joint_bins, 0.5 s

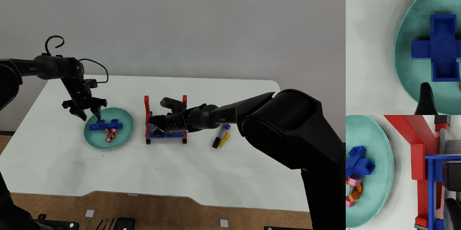R joints 38 131 -74 -75 -11 115, 370 65 74, 34 54 -77, 17 -84 -52, 10. L joints 2 123 -82 1 57 -6, 383 316 96, -10 -1 -99, 12 -99 0, 47. Camera 10 -9 658, 58 3 -82, 6 -100 0

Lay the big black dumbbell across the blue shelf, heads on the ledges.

127 127 130 128 124 126 63 128 128 128 128 128 128 119
